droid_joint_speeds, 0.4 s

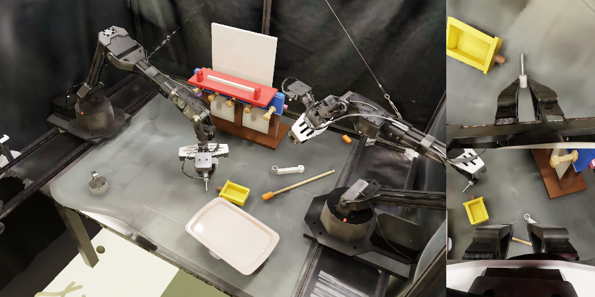R joints -17 -55 51 -1 58 0, 65 -266 214, 18 54 -82, 96 -29 2, 18. L joints -2 33 -6 -8 57 58, -35 -34 25, -14 -11 -98, -56 83 -1, 13. Camera -682 -461 855, 64 36 -68, 49 -87 0

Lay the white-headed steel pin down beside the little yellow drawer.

[0.00, 0.00, 0.00, 0.00, 0.00, 0.00, 0.68, 0.00, 0.01, 0.01, 0.00, -0.02, 0.00, 1.00]
